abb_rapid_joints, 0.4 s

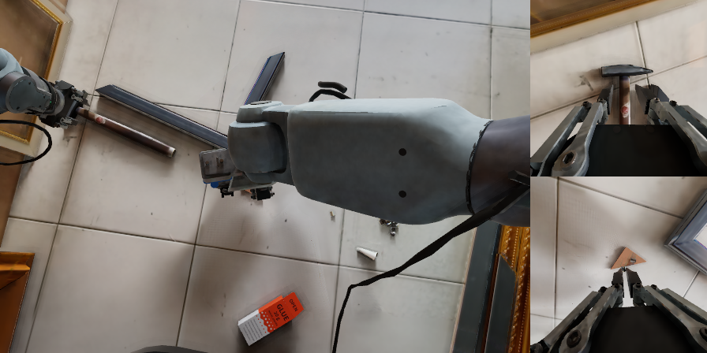R joints 0 88 -95 62 33 -33 -30, 373 54 34, -1 7 -100, 94 34 2, 8. L joints 40 -50 7 -51 -126 9 -47, 475 479 20, 21 13 -97, 95 -26 17, 39. Camera 248 0 737, 20 6 -98, 17 -99 -2
T_ROB_R: MoveAbsJ [0.1,88.0,-94.5,62.4,32.9,-33.2,-29.7], vmax, fine, tool0;
T_ROB_R: g_MoveTo 8.0;
T_ROB_L: MoveAbsJ [39.6,-50.4,7.2,-51.0,-126.5,8.6,-47.1], vmax, fine, tool0;
T_ROB_L: g_MoveTo 39.3;

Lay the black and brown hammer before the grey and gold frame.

T_ROB_R: MoveAbsJ [-1.4,89.5,-94.6,60.3,32.7,-32.9,-29.5], vmax, fine, tool0;
T_ROB_R: g_MoveTo 4.3;
T_ROB_L: g_MoveTo 40.1;
